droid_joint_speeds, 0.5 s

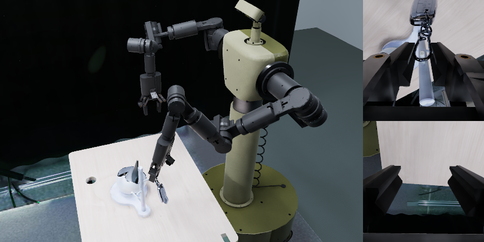R joints -10 79 30 -77 72 114 -35, 418 -188 240, 0 0 -100, 100 7 0, 56. L joints -136 -115 101 -91 10 125 -158, 536 243 229, 23 -13 -96, 64 76 5, 19. Camera 787 1239 1186, -28 -78 -56, -94 34 0

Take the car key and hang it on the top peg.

[0.00, 0.00, 0.00, 0.00, 0.00, 0.00, 0.00, 0.26, 0.00, 0.00, 0.02, 0.16, -0.03, -0.15, -0.05, 0.93]
